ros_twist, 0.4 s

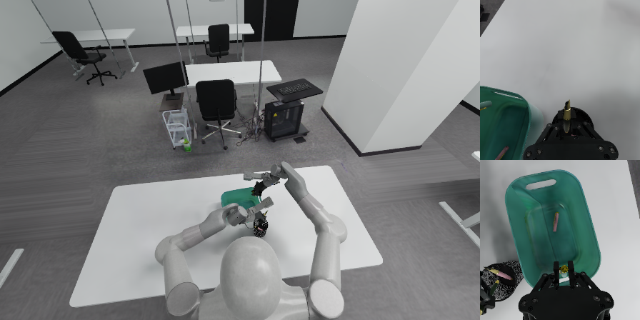R 568 -52 216, 10 49 -87, 99 -4 9, 13. L 435 -100 178, 36 -59 -72, -89 -44 -8, 10. Camera -74 37 1202, 68 -1 -73, -3 -100 -1

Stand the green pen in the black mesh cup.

right_twist: {linear: {x: 0.004, y: 0.034, z: -0.178}, angular: {x: 0.00, y: 0.00, z: 0.00}}
right_gripper: {position: 0.000}
left_twist: {linear: {x: 0.007, y: 0.001, z: -0.107}, angular: {x: -0.01, y: -0.06, z: -0.03}}
left_gripper: {position: 0.000}
